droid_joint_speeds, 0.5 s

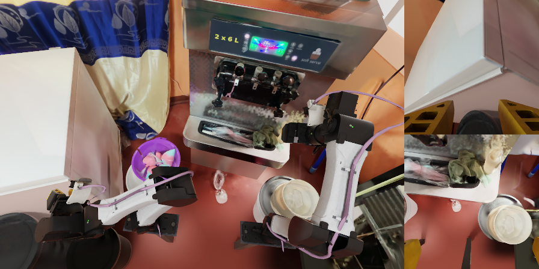R joints -13 76 97 -82 -5 -11, 272 -277 314, 49 -1 -87, -1 -100 1, 94. L joints 113 51 27 -8 59 85, 39 502 194, 63 73 -28, 28 -54 -79, 39. Camera -118 39 890, 53 3 -85, 9 -100 2

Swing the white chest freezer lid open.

[0.00, 0.00, 0.00, 0.00, 0.00, 0.00, 0.00, 0.00, 0.91, -0.10, 1.16, 0.28, 0.36, 0.67]
